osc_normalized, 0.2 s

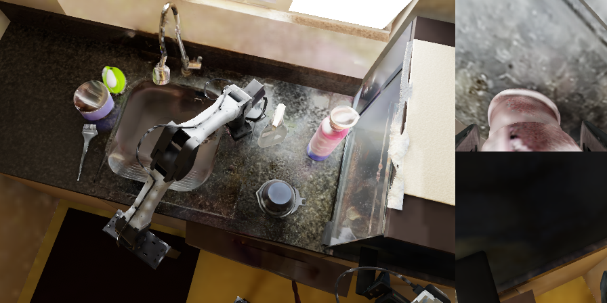R 272 -402 298, 82 0 -57, -3 -100 -4, 98. L 477 181 15, 4 6 -100, -44 -89 -7, 64. Camera 79 -62 1118, 27 19 -94, 56 -83 0

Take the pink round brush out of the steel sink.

[0.000, 0.000, 0.000, 0.000, 0.000, 0.000, -1.00, -0.006, 0.000, 0.001, -0.005, -0.002, 0.000, -0.92]
